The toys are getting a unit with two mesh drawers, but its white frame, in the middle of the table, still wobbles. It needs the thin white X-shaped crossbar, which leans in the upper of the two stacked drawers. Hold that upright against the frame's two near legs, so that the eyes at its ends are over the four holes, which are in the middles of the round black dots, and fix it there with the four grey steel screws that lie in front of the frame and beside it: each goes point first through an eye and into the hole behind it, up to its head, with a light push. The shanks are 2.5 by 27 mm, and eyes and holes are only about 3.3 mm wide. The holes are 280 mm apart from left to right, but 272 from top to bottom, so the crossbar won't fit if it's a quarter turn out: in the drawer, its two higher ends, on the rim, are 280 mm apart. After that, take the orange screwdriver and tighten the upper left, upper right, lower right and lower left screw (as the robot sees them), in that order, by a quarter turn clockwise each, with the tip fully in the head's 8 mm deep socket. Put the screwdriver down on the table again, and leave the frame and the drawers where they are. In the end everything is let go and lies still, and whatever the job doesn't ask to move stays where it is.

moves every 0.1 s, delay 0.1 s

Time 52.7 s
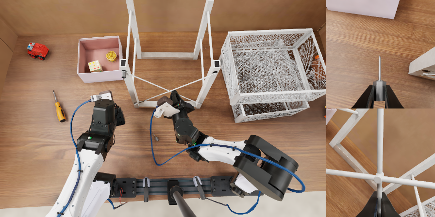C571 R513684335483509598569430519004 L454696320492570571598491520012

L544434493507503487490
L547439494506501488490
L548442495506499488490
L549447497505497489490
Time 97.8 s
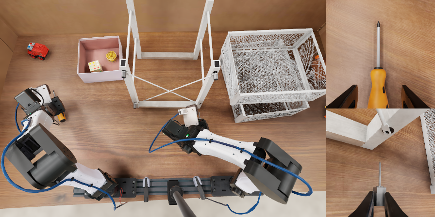C571 R544715313537568564587451502013 L385717331475579555590499543044

R500490517505502499490
R500490515504501498490
R499491512503500498490
R500491510503500499490
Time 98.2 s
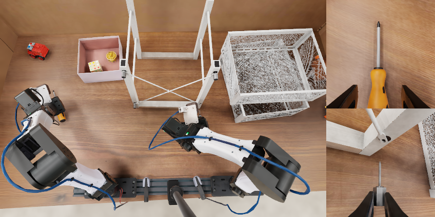C571 R544714316537567565587451500013 L385717331475579555590499543044

R500491509503500499490
R500491508
R500491508
R499492507
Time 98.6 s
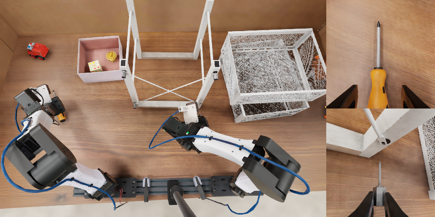C571 R544714316537566565587450501013 L385717331475579555590499543044

R500494505
R500497502
hold
hold
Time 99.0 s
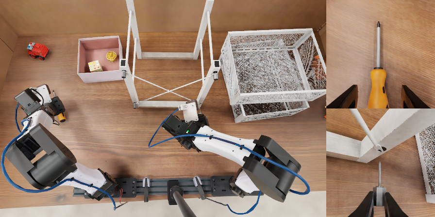C571 R544712318538565566586450499013 L385717331475579555590499543044

hold
R500501501
R502504503
R502504504
R503504503
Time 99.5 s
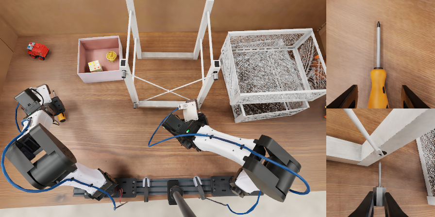C571 R543712319537564567587451498013 L385717331475579555590499543044

R503505502
R503505503
R502505501
R502505499
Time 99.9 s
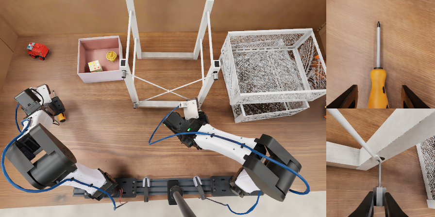C571 R544712321537564567587451498013 L385717331475579555590499543044

R501505499
R501505498
R501505498
R500505498
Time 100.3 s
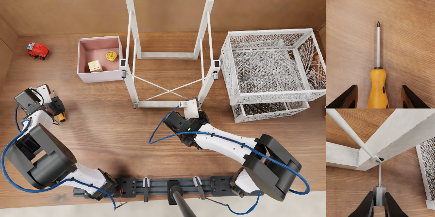C571 R544712321538564567587450498013 L385717331475579555590499543044

R500505498
R500504499
R500502499
R500502499
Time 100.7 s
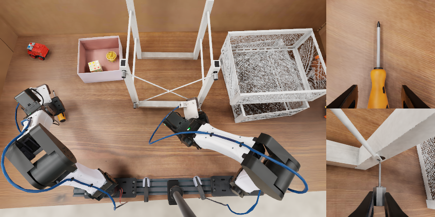C571 R544713321538564567586450499013 L385717331475579555590499543044

R500502499
R500502499
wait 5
R502501500498501500490
hold
hold
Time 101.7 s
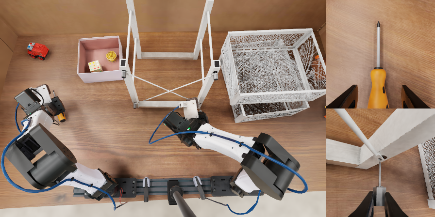C571 R544713321538565566587450499013 L385717331475579555590499543044

hold
hold
R499498501
R499498502
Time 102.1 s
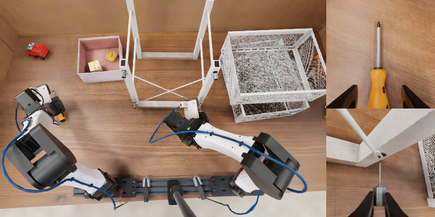C571 R545714320538566565587450500013 L385717331475579555590499543044

R499498502
R499499501
hold
hold
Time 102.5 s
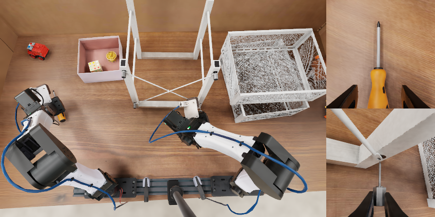C571 R545713321538566565587450499013 L385717331475579555590499543044

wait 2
R500499501
R499499501
R500500502
hold
R501500502
R500500502
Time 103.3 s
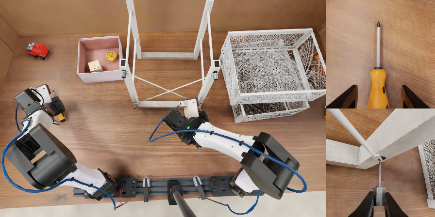C571 R545713321538566565587450499013 L385717331475579555590499543044

R500500502
R499500503
R499499504
R499499504
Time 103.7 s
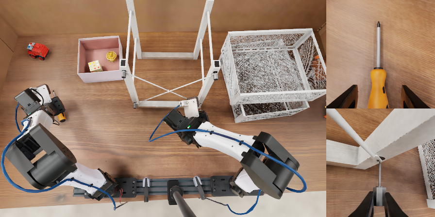C571 R545713321539566564587450499013 L385717331475579555590499543044

R499499505
R499499505502499501490
R499498506
R500498505
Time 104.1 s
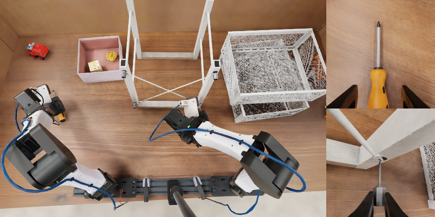C571 R544714322538567564587451500013 L385717331475579555590499543044

R500500500500500500490
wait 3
R500500499
R500500497
R500499497
R500498497501501499490
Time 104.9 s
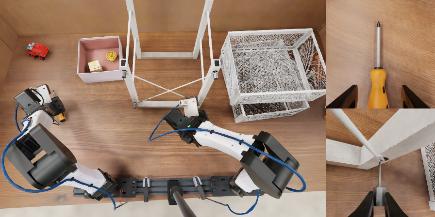C571 R544714322538567564587451500013 L385717331475579555590499543044

R501498497
R500498499
R499498500
R499498500
